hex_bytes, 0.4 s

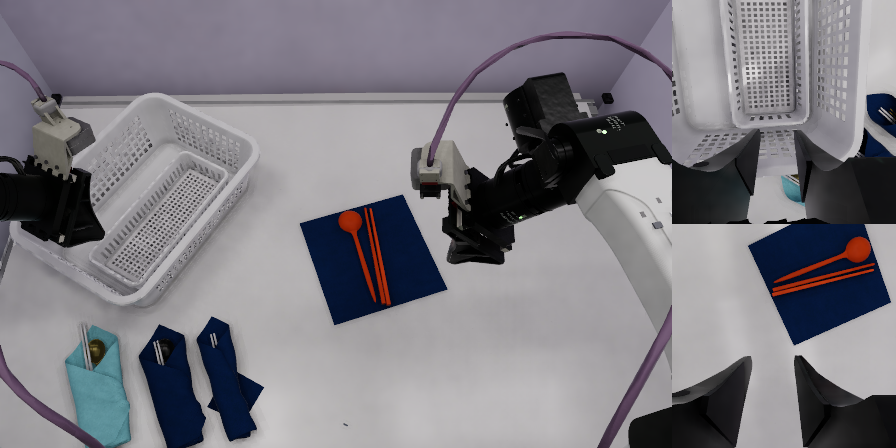R 151 592 316, -63 77 6, 11 1 99, 35. L -347 646 373, 40 78 48, 86 -14 -50, 30. Camera 813, 1 87 50, 100 -1 0

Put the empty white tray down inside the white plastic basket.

8008008008008008009647F88037FE800800800A5F
